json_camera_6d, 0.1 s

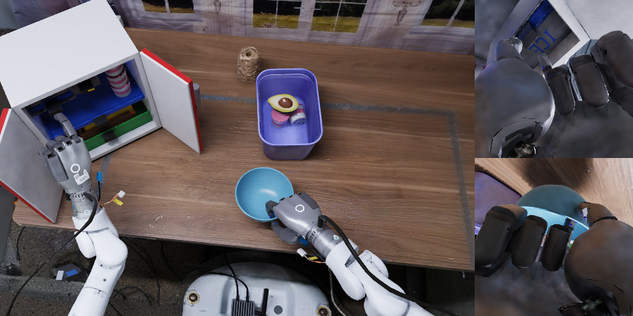R 86 155 1070, -28 23 93, 15 97 -20, 3, tips -47 -156 229, -46 -164 228, -22 -139 132, -6 -145 127, 10 -152 120. L -410 -81 990, -57 -66 48, -13 -51 -85, 30, tips -53 149 222, -52 188 222, -24 151 121, -4 154 117, 18 153 117. Camera 1118, 0 -45 -90
{"right": {"position": [0.086, 0.155, 1.070], "rotation": [0.950, -0.085, 0.302, 0.150, 0.968, -0.200], "gripper": 0.003, "thumb": [-0.047, -0.156, 0.229], "index": [-0.046, -0.164, 0.228], "middle": [-0.022, -0.139, 0.132], "ring": [-0.006, -0.145, 0.127], "little": [0.010, -0.152, 0.120]}, "left": {"position": [-0.410, -0.081, 0.990], "rotation": [-0.808, 0.552, -0.204, -0.130, -0.505, -0.853], "gripper": 0.030, "thumb": [-0.053, 0.149, 0.222], "index": [-0.052, 0.188, 0.222], "middle": [-0.024, 0.151, 0.121], "ring": [-0.004, 0.154, 0.117], "little": [0.018, 0.153, 0.117]}}

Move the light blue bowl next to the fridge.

{"right": {"position": [0.051, 0.150, 1.074], "rotation": [0.926, -0.165, 0.339, 0.232, 0.959, -0.166], "gripper": 0.000, "thumb": [-0.047, -0.156, 0.229], "index": [-0.046, -0.164, 0.228], "middle": [-0.022, -0.139, 0.132], "ring": [-0.006, -0.145, 0.127], "little": [0.010, -0.152, 0.120]}, "left": {"position": [-0.409, -0.081, 0.990], "rotation": [-0.810, 0.549, -0.206, -0.127, -0.507, -0.852], "gripper": 0.032, "thumb": [-0.053, 0.149, 0.222], "index": [-0.052, 0.187, 0.222], "middle": [-0.024, 0.151, 0.121], "ring": [-0.004, 0.154, 0.117], "little": [0.018, 0.153, 0.117]}}
